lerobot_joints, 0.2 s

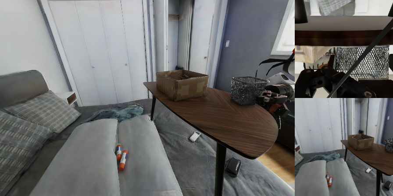R joints -24 36 -26 -113 68 61 -157, 448 -126 38, 21 98 1, -98 21 0, 88. Camera 130 441 257, 87 -27 -41, -31 -95 -4
{"j1.pos": -24.1, "j2.pos": 36.3, "j3.pos": -25.5, "j4.pos": -112.7, "j5.pos": 68.3, "j6.pos": 60.6, "j7.pos": -156.8, "grip.pos": 100}

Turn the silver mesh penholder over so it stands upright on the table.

{"j1.pos": -28.7, "j2.pos": 39.7, "j3.pos": -26.1, "j4.pos": -105.5, "j5.pos": 66.4, "j6.pos": 56.4, "j7.pos": -155.6, "grip.pos": 100}
